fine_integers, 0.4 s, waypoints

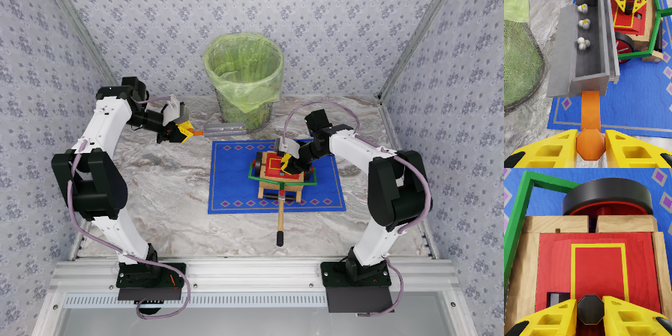R 339 -110 95, 9 61 -79, 99 -13 0, 17. L 387 196 219, 13 -78 -61, -99 -10 -9, 17. Camera -112 -2 853, 50 0 -87, 0 -100 -1
33945,-11019,9524,-19756,-17280,-6845,1669,38725,19572,21942,17632,-16582,9534,1686

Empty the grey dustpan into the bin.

33926,-11033,9518,-19765,-17279,-6824,0,41296,16378,32928,18259,-15025,11396,0
